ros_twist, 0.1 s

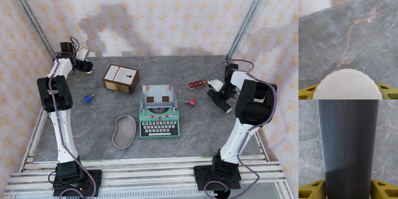R 372 -410 44, 13 -7 -99, 51 -85 13, 40. L 626 350 77, 63 -20 -75, -33 -94 -3, 43. Camera -161 14 866, 56 -3 -83, -4 -100 1

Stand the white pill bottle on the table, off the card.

right_twist: {linear: {x: -0.002, y: -0.002, z: -0.023}, angular: {x: 0.00, y: 0.00, z: 0.00}}
right_gripper: {position: 0.026}
left_twist: {linear: {x: 0.002, y: 0.001, z: -0.015}, angular: {x: 0.00, y: 0.00, z: 0.00}}
left_gripper: {position: 0.030}
